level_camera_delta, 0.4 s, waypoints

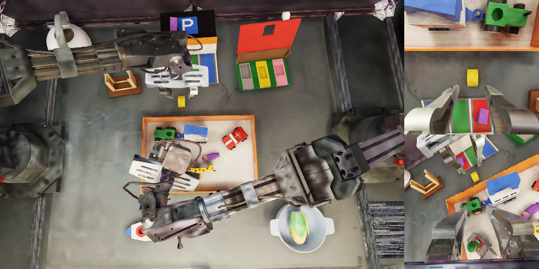R -88 626 116, 4 56 83, 92 30 -25, 33. L -70 672 264, 0 100 0, -100 0 -2, 38. Camera 725, -2 98 22, 100 2 0

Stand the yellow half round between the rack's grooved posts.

R501500501499499500501 L495518499500500501499
